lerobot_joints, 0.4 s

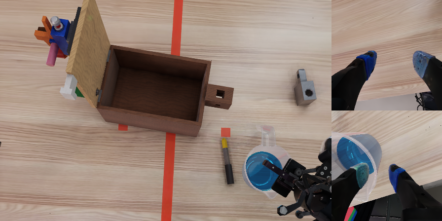R joints -19 24 6 107 35 -31 -72, 189 -227 76, 21 3 -98, -49 -86 -14, 27. L joints -39 -95 68 108 -78 4 31, 262 322 203, 49 -1 -87, -25 -96 -13, 48. Camera 128 1 819, 24 1 -97, 6 -100 0
{"right_j1.pos": -18.9, "right_j2.pos": 23.7, "right_j3.pos": 5.8, "right_j4.pos": 106.6, "right_j5.pos": 35.1, "right_j6.pos": -30.6, "right_j7.pos": -71.7, "right_grip.pos": 28, "left_j1.pos": -38.9, "left_j2.pos": -95.5, "left_j3.pos": 67.8, "left_j4.pos": 108.4, "left_j5.pos": -78.1, "left_j6.pos": 3.9, "left_j7.pos": 31.2, "left_grip.pos": 51}

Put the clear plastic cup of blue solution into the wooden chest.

{"right_j1.pos": -17.7, "right_j2.pos": 20.9, "right_j3.pos": 6.2, "right_j4.pos": 104.8, "right_j5.pos": 32.6, "right_j6.pos": -28.3, "right_j7.pos": -71.6, "right_grip.pos": 28, "left_j1.pos": -38.9, "left_j2.pos": -95.5, "left_j3.pos": 67.8, "left_j4.pos": 108.4, "left_j5.pos": -78.1, "left_j6.pos": 3.9, "left_j7.pos": 31.2, "left_grip.pos": 52}
